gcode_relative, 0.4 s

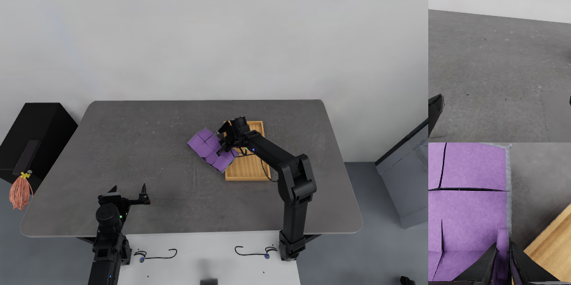R 445 -76 95, 44 46 -77, 72 -69 -1, 9. L 234 295 113, 95 -5 -31, -1 -99 10, 114. Camera -128 -29 981, 54 -1 -84, -2 -100 0

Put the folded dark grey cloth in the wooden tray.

T1 G91 G1 X2.4 Y-54.6 Z1.8 A-0.2 B0.0 C-15.9 S0.0
